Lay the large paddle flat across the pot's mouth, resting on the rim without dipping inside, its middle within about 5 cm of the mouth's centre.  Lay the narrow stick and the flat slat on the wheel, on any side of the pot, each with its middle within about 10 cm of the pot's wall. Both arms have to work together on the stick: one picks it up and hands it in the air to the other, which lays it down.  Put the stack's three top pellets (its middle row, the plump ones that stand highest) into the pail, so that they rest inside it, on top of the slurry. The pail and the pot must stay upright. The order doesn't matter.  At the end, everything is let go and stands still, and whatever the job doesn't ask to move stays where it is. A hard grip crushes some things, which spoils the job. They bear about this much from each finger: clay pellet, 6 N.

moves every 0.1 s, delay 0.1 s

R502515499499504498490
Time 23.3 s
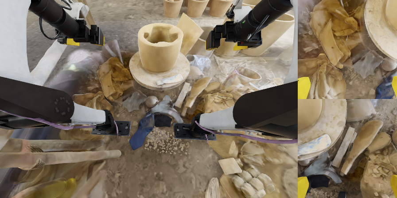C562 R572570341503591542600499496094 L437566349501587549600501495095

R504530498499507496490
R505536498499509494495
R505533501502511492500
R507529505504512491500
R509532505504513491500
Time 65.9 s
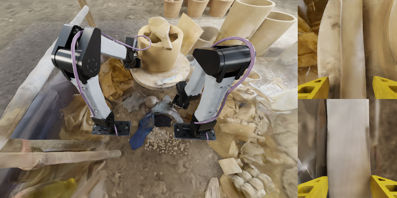C562 R553674328509596526588505452047 L470634388499583556600500502050

R500500500500500500460
R500500500500500500460
R503488498 L499489494
R507477496501500500490 L498479487
R511465494502500499490 L495469479
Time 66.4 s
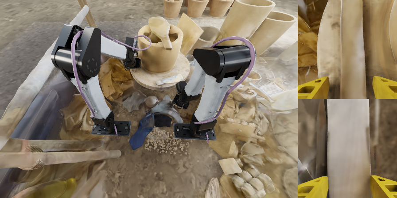C562 R553673328509596526587505452047 L470634387499583556600500502050

R513459491 L491459474
R513460487500499498490 L486460471
R512462482497498498490 L482467467
R510464480496498497490 L479474465
R508464481496498497490 L478477464
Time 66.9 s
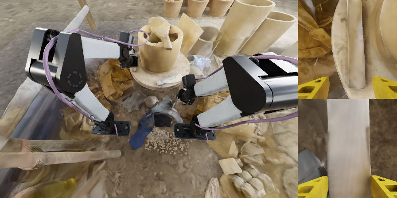C562 R557655329509593535587510451047 L467621377500582558600499502050

R506462487497498497490 L476476465
R506458493499499497490 L477475465
R506456496500499497490 L478476464
R506456495501499497490 L478477464498502501500
R507456496501499497490 L478479463497502501500
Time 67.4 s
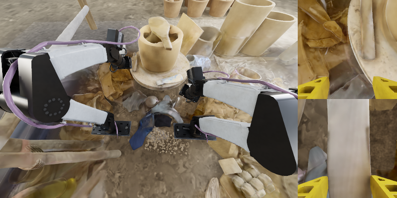C562 R557640328509592537587510452047 L459612365499581558600499504050

R507456497502499496490 L479479462497502501500
R507459507502497496490 L482483466497503500500
R507462515502495497490 L485487470497503500500
R508473528501491497490 L491494479496503500500
R507483537501488499490 L496499486496503500500
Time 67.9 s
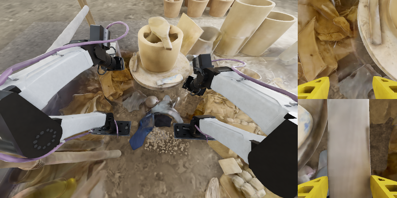C562 R559625331511591540588510454047 L452603354498581559600499504050

R504491542501485500490 L499501492497503500500
R501492548503483501490 L499499495
R500489554506482501490 L498498497
R500488558507482502490 L498498497
R501489558508482502490 L499498498
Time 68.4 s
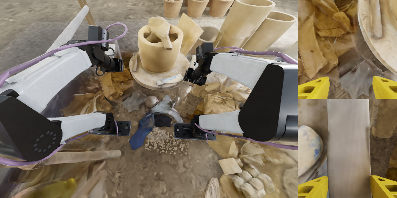C562 R561625345505593535594508466047 L452604352499583556600499502050

R501490557507482502490 L500497498
R501490555507482502490 L500498499
R500493555506482502490
R500496550506483502490
R499498544505485502490
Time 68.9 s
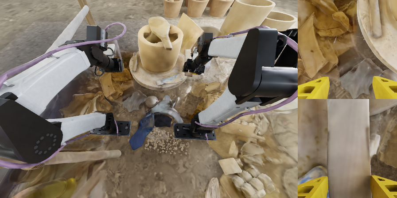C562 R562627364497593536598510483047 L452603351500583556600499501050

R499497532505488502490
R499499524504491502490
R499501517504493502490
R499504515503495502490
R499502514504496502490
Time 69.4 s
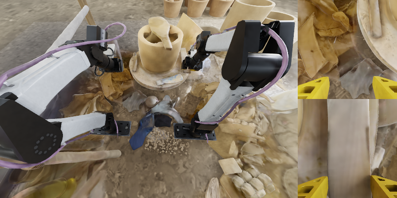C562 R562631373492594534599510493047 L452603351500583556600499501050

R499500513504497501490
R499497513505497501490
R499499513505497502490
R498501512504497502490
R498502511504497502490
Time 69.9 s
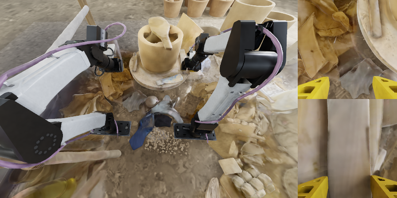C562 R562634374492594534599510494047 L452603351500583556600499501050

R498501509503497502490
R498501508503497502490
R498501508503498502490
R498501508503498502490
R498501508503498502490
R498501508503498502490
R498501508503498502490
R497501507502498502490
R497501506502498502490
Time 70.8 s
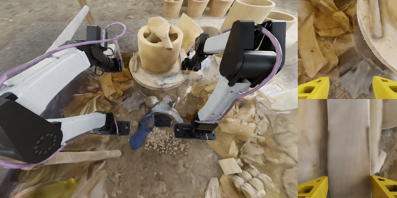C562 R563634375492593535599510495047 L452603351500583556600499501050

R497501505502498502490
R497501504502498502490
R496501502501498502490
R496501502
R496501501
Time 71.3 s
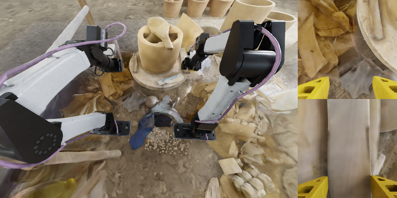C562 R563634376492593536599510495047 L452603351500583556600499501050

R496501500
R496501500
R496501499
R496501499500499502519
R496501499500499502519
